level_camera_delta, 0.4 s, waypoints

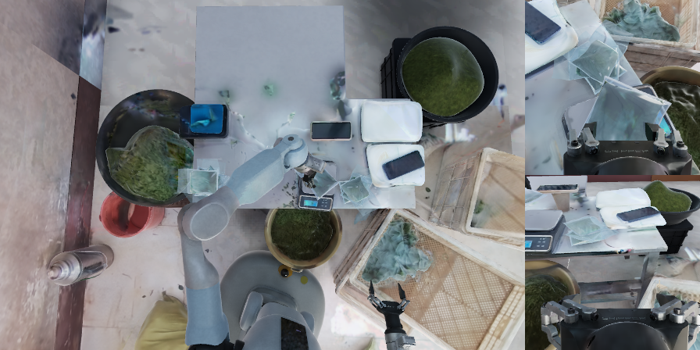R 459 1120 -301, 8 59 80, 100 -1 -9, 104. L 211 1112 96, 44 87 -23, -46 0 -89, 65. Camera 1253, -1 99 10, 100 1 0

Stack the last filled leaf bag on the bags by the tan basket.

L622499472499476499494
